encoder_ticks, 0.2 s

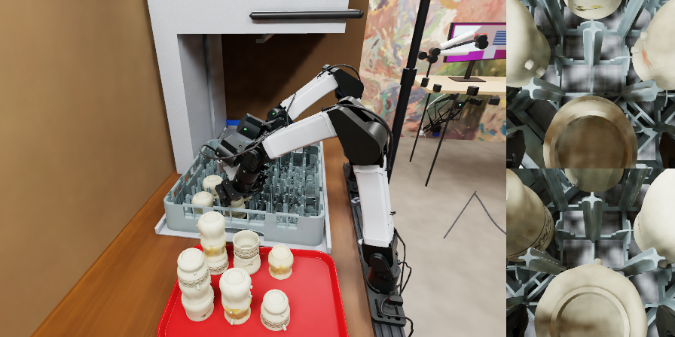R joints 20 105 71 -22 -14 -21, 409 -44 99, 39 42 -82, 72 -70 -2, 82. L joints -19 106 75 -30 12 22, 409 63 106, 37 -37 -85, -70 -72 1, 86. Camera 207 764 624, 17 -85 -49, -98 -19 -2
2280,3246,2851,1800,1894,1810,82,1836,3252,2898,1706,2187,2297,86

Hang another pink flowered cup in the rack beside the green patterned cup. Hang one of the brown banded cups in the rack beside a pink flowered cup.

2280,3243,2854,1798,1894,1812,82,1835,3252,2898,1706,2188,2297,87
